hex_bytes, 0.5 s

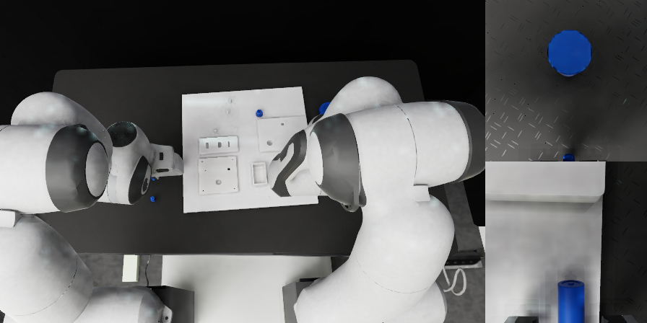R 178 1033 363, 0 100 0, 99 0 10, 33. L -277 1026 342, 0 100 -1, 100 0 6, 11. Camera 1057, -1 94 35, 100 1 0

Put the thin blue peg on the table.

7FD7FD80E8008008009077FE800803800800800FFF
